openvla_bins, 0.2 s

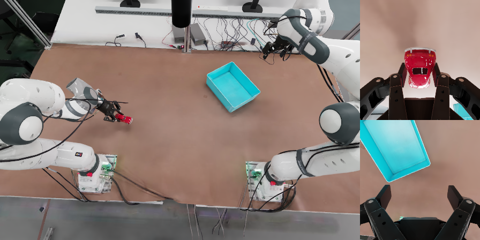R 499 -336 943, 1 40 92, 99 -14 5, 88. L -387 -17 1132, 43 47 77, 27 -88 39, 45. Camera 1127, 1 -40 -92

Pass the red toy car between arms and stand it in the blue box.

91 138 130 136 113 100 255 161 105 115 128 126 123 13
